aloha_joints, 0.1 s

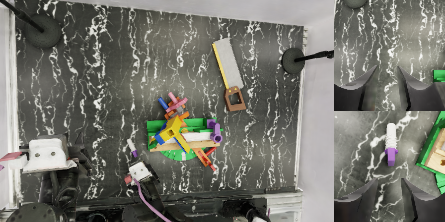R joints 71 120 89 -24 29 35, 221 154 61, 62 32 -72, 46 -89 0, 37. L joints -1 75 80 -40 -5 -2, 371 307 285, 83 5 -56, 6 -100 -1, 27. Camera 458 179 723, -6 -18 -98, 2 -98 18
[-0.024, 1.305, 1.400, -0.690, -0.082, -0.036, 0.30, 1.243, 2.093, 1.556, -0.425, 0.508, 0.612, 0.40]

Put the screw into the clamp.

[-0.006, 1.307, 1.408, -0.622, -0.016, 0.005, 0.31, 1.230, 2.109, 1.572, -0.420, 0.499, 0.599, 0.40]
